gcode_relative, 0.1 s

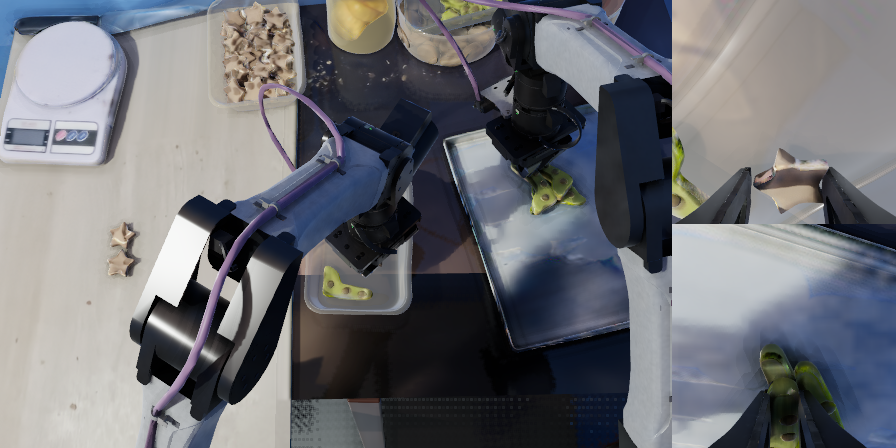R 407 -243 28, -15 -6 -99, 35 -94 1, 14. L 326 -23 15, -2 1 -100, 56 -83 -2, 36. Camera -1 8 860, 41 1 -91, -14 -99 -8

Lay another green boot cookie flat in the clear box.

T1 G91 G1 X0.1 Y0.3 Z2.1 A0.0 B0.0 C0.0 S12.2
T2 G91 G1 X0.2 Y-0.4 Z2.7 A0.0 B0.0 C0.0 S36.2
